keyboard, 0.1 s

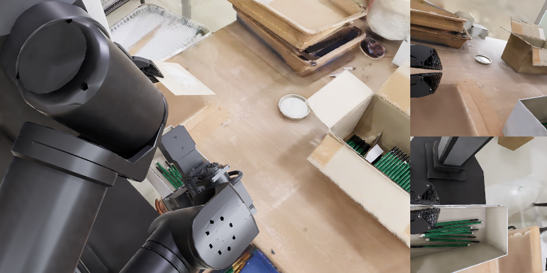R -64 705 348, -39 82 42, 76 2 65, 5. L -116 687 678, 89 45 2, -41 82 -39, 2. Camera 803, 0 81 58, 100 0 0

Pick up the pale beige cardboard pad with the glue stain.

R> d18 f1 w17 x3 L> a4 f12 w4 i1 l1 x2
